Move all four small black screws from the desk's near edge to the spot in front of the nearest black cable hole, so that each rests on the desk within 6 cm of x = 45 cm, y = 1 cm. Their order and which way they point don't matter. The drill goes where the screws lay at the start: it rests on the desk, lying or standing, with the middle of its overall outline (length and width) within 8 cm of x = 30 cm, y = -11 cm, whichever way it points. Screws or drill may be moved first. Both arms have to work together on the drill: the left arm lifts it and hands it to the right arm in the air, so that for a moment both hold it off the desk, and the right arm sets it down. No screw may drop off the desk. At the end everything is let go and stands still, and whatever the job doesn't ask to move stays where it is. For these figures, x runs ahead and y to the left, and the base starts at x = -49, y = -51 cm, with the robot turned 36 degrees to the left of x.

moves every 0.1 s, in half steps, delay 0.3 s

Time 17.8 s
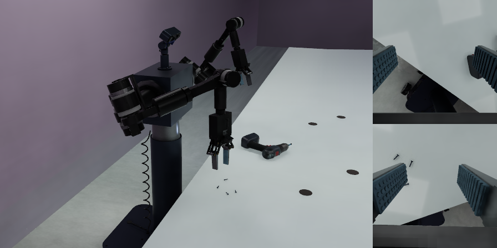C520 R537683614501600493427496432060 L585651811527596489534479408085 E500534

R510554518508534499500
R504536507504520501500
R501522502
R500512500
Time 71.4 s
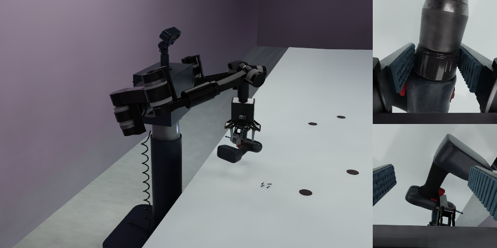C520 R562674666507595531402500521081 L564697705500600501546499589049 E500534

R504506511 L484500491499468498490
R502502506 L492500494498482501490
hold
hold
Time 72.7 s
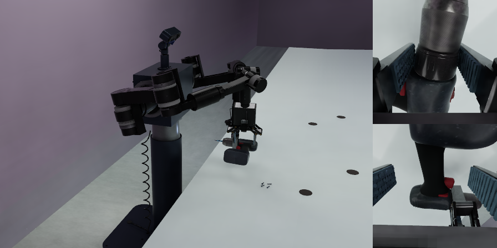C520 R566684674507595531402500522081 L558696702500600500516500599049 E500534

R502536512
R500522506
R499510503
R501504502500500500460
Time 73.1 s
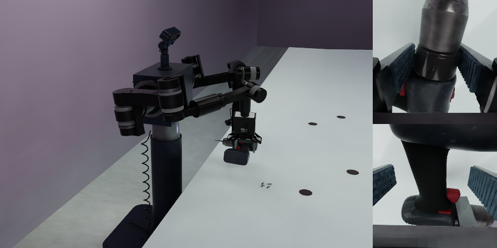C520 R566695677507595531402500522081 L558696702500600500516500599049 E500534

R501502502500500500460
R500500500500500500460
R500500500500500500460
R500500500500500500460
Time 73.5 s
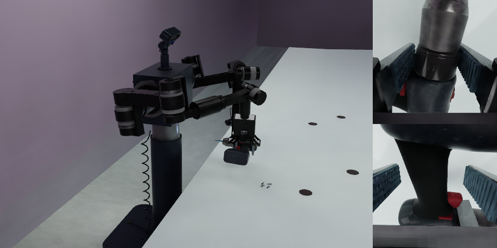C520 R566696678507595531402500522061 L558696702500600500516500599049 E500534

R500500500500500500460
hold
hold
hold
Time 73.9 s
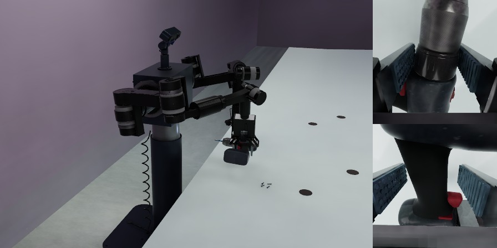C520 R566696678507595531402500522061 L558696702500600500516500599049 E500534

hold
L498500501500500500521
L498500501502500499521
L498488501500500500519
L496476501500502500507
L497456503
L495440504
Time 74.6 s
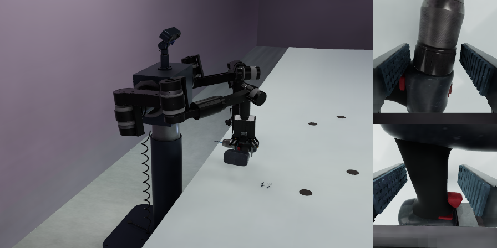C520 R566697677507595530402500521061 L558694701500600499516501599067 E500534

L499420515
L503406528
R497502492 L521430567
R494504483 L539458601
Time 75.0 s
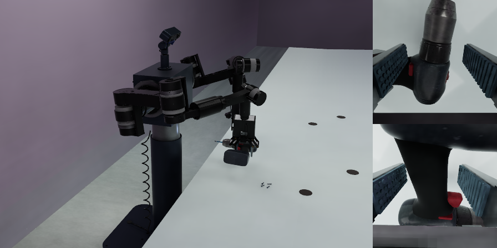C520 R566697677507595530402500521061 L557683702500600500517500599067 E500534

R487506468 L544474603
R483506455 L541478596
R476508436 L532484576
R472512423 L525488561
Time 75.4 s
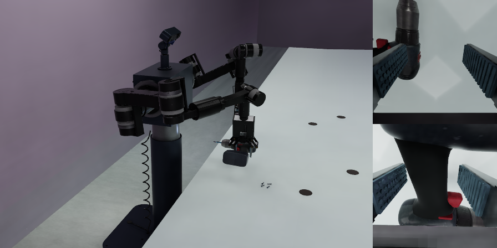C520 R564697674507595531402500521061 L564671720500600500516500599067 E500534

R467516410 L515494539
R464518400 L510496522
R471532419 L503498509
R477544438
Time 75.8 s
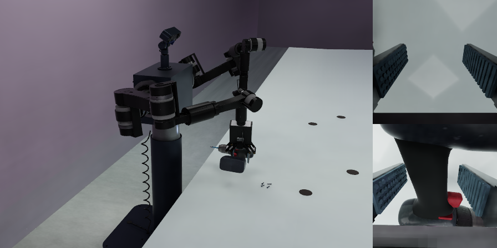C520 R559700659507595531402500520061 L570669734500600500515500599067 E500534

R485548463
R492544484503500501490
R496532493
R497520497
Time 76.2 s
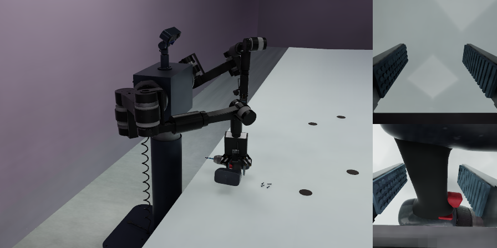C520 R553707645507595530402500521061 L570668734500600500516500599067 E500534

R500508500
hold
hold
hold
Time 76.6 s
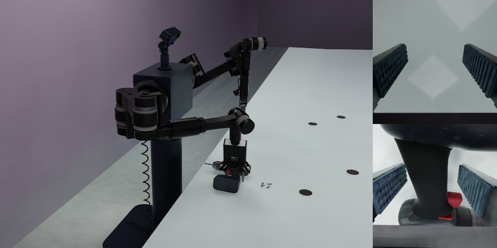C520 R553712644506595531402500521061 L570668734500600500516500599067 E500534

R499504498
R499506498
R500506500
R500504500
R500500500
hold
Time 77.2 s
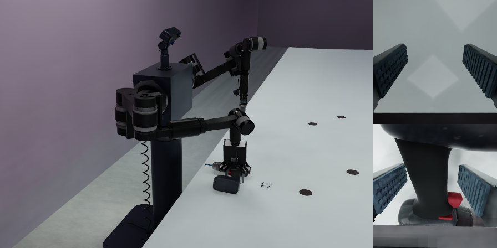C520 R553713644506595532402500521061 L570668734500600500516500599067 E500534

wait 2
R500500500500500500524
R500500500500500500524
R499492496500500500523
R498484494500500500510
R498468488
